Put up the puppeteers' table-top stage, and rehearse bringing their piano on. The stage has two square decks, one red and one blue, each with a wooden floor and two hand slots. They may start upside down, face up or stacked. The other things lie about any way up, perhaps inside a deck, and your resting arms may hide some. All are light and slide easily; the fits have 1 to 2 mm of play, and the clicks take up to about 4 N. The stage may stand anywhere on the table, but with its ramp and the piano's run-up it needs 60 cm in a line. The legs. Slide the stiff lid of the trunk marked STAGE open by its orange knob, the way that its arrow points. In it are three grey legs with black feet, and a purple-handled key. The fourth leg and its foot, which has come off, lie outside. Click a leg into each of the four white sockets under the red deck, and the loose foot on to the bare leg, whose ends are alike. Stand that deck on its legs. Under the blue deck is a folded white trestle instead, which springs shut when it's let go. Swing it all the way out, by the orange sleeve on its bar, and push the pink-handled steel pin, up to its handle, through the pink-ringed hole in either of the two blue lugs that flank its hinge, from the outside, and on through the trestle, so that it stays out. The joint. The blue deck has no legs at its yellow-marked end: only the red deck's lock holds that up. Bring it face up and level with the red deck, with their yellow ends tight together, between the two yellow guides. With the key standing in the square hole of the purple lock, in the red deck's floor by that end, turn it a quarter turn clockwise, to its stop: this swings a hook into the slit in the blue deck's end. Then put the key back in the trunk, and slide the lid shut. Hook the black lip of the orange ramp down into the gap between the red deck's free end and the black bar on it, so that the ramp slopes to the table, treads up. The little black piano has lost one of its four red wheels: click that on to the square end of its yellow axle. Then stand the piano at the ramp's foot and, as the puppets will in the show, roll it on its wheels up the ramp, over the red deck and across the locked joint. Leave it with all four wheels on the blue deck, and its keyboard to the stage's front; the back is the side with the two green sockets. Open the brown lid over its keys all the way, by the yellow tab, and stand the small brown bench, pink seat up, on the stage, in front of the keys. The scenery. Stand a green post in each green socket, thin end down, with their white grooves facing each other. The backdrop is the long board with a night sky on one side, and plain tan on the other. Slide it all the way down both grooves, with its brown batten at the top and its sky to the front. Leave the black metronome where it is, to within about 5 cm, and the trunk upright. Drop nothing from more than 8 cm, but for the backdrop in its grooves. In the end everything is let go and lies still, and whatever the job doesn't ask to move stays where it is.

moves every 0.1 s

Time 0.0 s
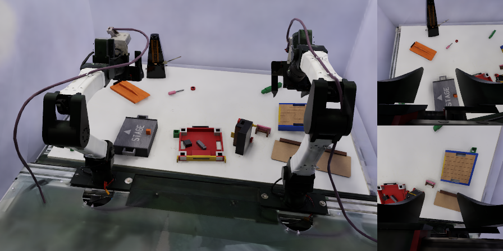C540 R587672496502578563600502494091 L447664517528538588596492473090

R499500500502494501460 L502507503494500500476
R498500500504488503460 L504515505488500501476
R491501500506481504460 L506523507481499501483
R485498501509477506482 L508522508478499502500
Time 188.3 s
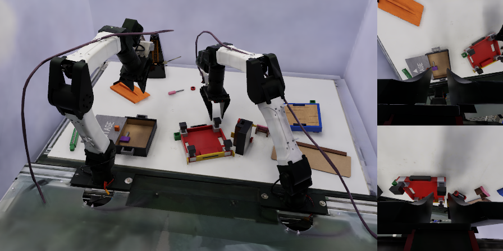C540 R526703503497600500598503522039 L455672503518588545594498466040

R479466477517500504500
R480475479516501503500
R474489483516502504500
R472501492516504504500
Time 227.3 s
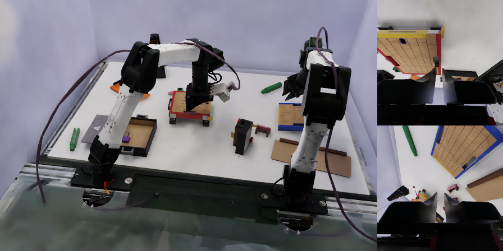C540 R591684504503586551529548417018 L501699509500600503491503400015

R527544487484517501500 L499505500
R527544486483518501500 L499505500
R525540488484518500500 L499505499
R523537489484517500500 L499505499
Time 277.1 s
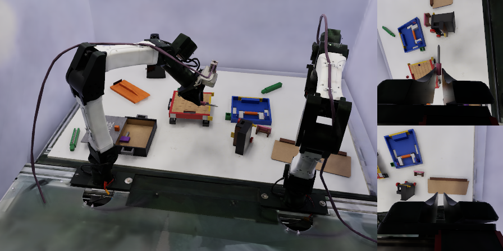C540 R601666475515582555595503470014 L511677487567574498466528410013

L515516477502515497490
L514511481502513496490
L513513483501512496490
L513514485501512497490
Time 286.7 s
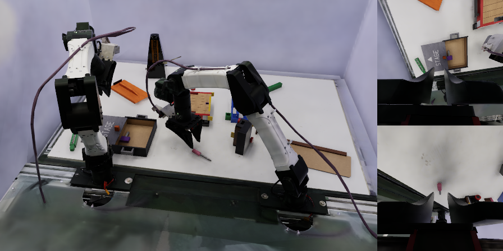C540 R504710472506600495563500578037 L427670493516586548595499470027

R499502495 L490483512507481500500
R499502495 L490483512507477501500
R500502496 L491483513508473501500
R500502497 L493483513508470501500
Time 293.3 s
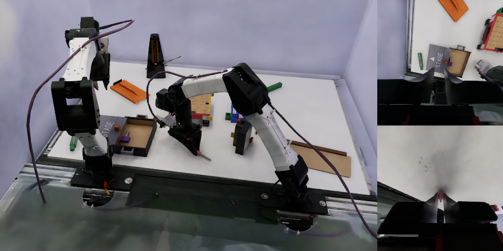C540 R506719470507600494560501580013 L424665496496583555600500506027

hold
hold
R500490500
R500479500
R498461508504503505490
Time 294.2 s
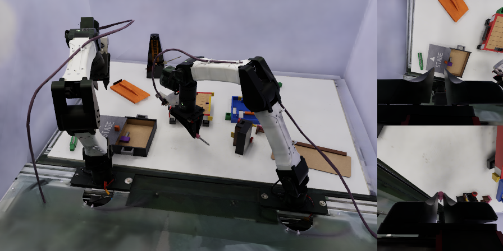C540 R505700476495600503568502573013 L424665496496583555600500506027

R520467533505526510490
R523478530503526508490
R523481528502526508490
R524482527502527508490
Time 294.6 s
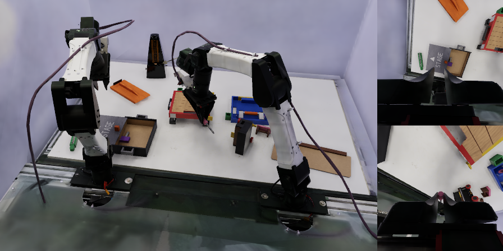C540 R512693485490599507583504556013 L424665496496583555600500506027

R525483528502527509490
R526484527501528508490
R527487527501528508490
R528489526500528507490
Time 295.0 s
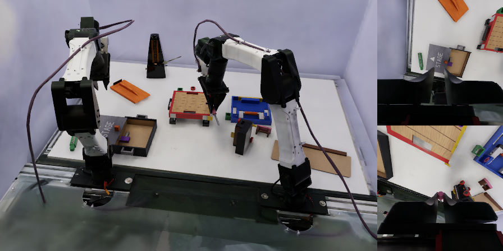C540 R523688494487598512596510527013 L424665496496583555600500506027

R529490525500527507490
R530490524501527507490
R530490524501527508490
R531490523501528508490
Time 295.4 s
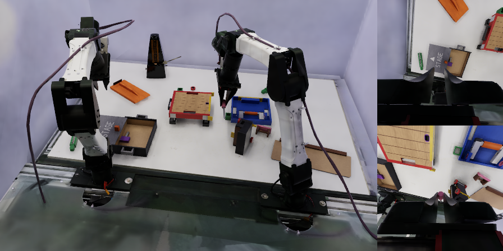C540 R533685500486598515599515500013 L424665496496583555600500506027

R532492522501528507490
R533496521500528507490
R534497520500527507490
R535498519499527507490
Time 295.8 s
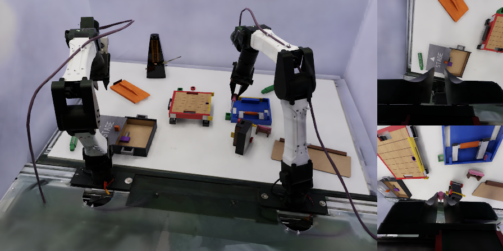C540 R543684506485597518595519475013 L424665496496583555600500506027

R536499518499527506490
R536501517499527506490
R536502516499527506490
R537503514499528506490
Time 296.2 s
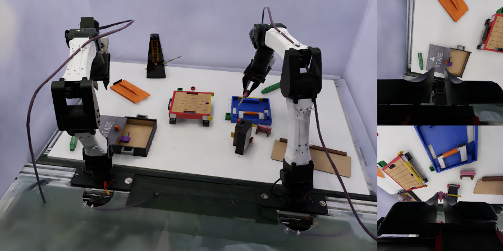C540 R555683510486597520584522450014 L424665496496583555600500506027

R539504513498528506490
R539506511498528506490
R540507511498527506490
R540510509498527506490
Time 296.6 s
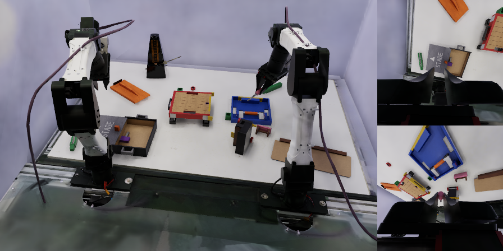C540 R569683514488597521562524426014 L424665496496583555600500506027

R540511508497527507490
R541514506497527507490
R541515507497527507490
R541520505495527506490
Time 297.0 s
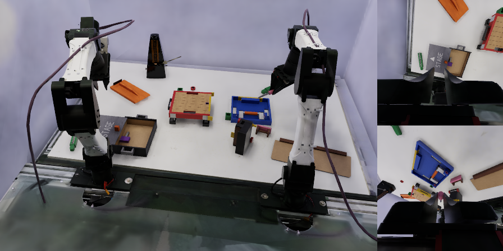C540 R582684514489597521538524411014 L424665496496583555600500506027

R540522504495527506490
R540528502493527507490
R540536500491526508490
R538544498489525508490
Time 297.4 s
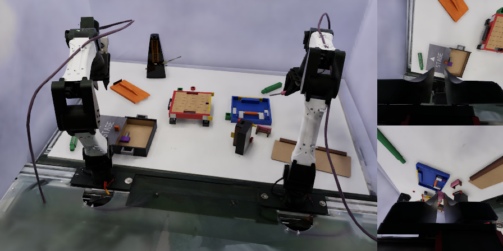C540 R594687514489597520512521403014 L424665496496583555600500506027

R533548496488522508490
R524543496490517507490
R515540496491512506490
R509537496492508505490
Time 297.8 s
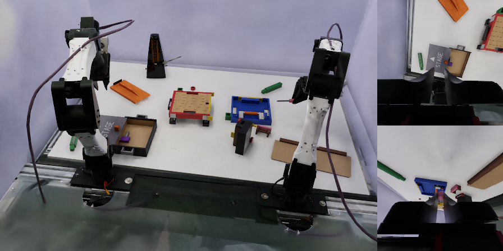C540 R602694512487598513494512401014 L424665496496583555600500506027

R505537496492506505490
R504537495492505505490
R504534495492505504490
R504531495493504504490
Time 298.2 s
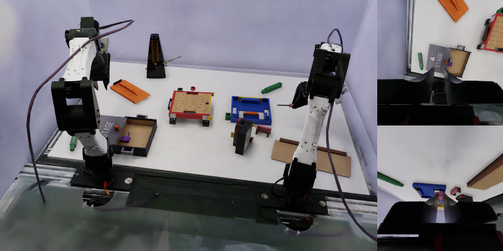C540 R602700511485599508490507401014 L424665496496583555600500506027

R504529495494503504490
R504528494494503504490
R504529494494503503490
R504528494494503503490
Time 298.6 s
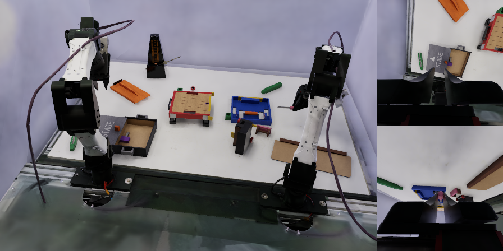C540 R603702511484598506488504401014 L424665496496583555600500506027

R502526494495502503490
R502523495495502503490
R502521495496501502490
R502520496496501502490
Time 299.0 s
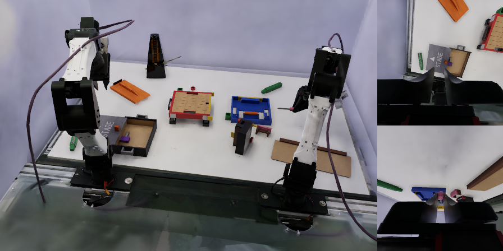C540 R604703511483598506487503401014 L424665496496583555600500506027

R502519496496501502490
R502517496497501502490
R501512497
R500504499
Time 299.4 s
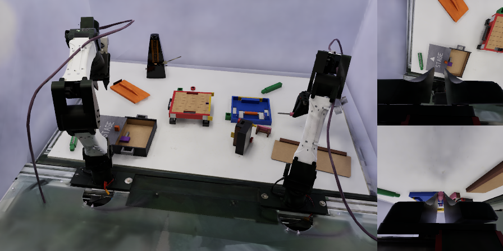C540 R604709509482598502486499401014 L424665496496583555600500506027

R499499502
R499498501
R499498500
R499498500
R499498500
R499498500
R499498500
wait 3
L500500500501506499500
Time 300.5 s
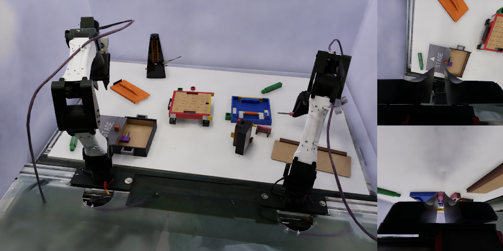C540 R604709510482598503485500401014 L424665496497583555600500506027

L501500500502512499500
L508500502502520498500
L516500503503525497500
L532501507503529496500
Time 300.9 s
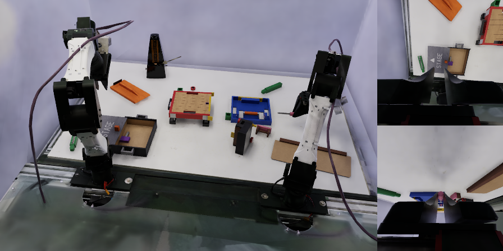C540 R604709510482598503485500401014 L425665496506582556600500491027

L543501509504530495500
L537502508503523496500
L540502510502520496500
L541503511502517496500
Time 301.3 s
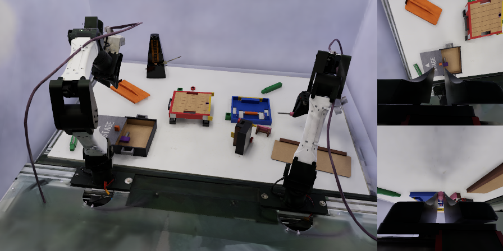C540 R604709510482598503485500401014 L436665498520581556595498468027

L548503513502518496500
L537502511502513496500
L536501512502510496500
L539501513502508495500
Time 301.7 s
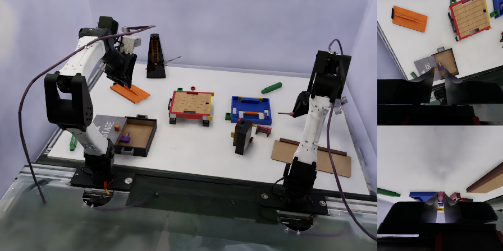C540 R604709510481598502485500401014 L445666500529580553589498455027

L548501514501510495500
L537500512501506496500
L535498514502504496500
L537494516504504496500
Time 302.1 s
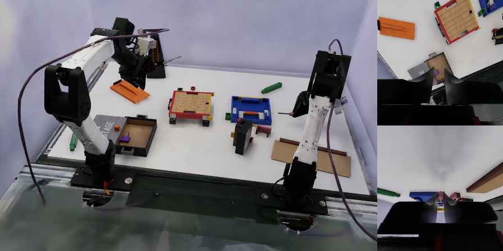C540 R604709510481598502485500401014 L457668502536580548583495444027

L546493517504506496500
L537493516504504496500
L536495516503504496500
L537494516503504496500
